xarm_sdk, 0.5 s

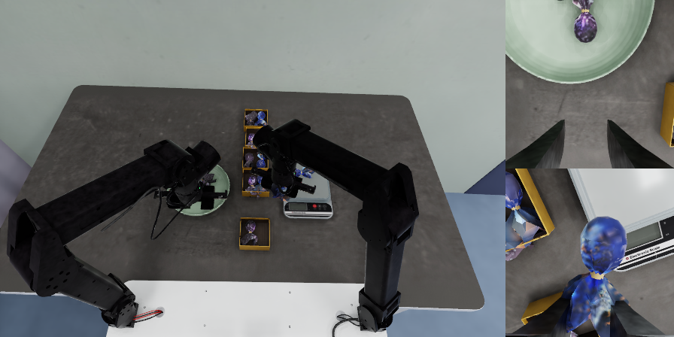R 292 -85 100, -2 -1 -100, -38 -92 2, 22. L 242 139 127, 13 1 -99, -1 -100 -1, 33. Camera -105 -11 827, 55 0 -83, 1 -100 0
right.set_servo_cartesian([292.4, -85.1, 99.5, 178.8, 1.0, -22.4])
right.set_gripper_position(212)
left.set_servo_cartesian([241.7, 139.0, 127.4, -179.4, -7.3, -0.6])
left.set_gripper_position(316)

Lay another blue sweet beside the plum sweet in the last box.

right.set_servo_cartesian([258.7, -69.1, 93.2, 179.4, 1.0, -10.6])
right.set_gripper_position(18)
left.set_servo_cartesian([243.6, 186.4, 139.5, -179.7, -9.5, -0.6])
left.set_gripper_position(310)
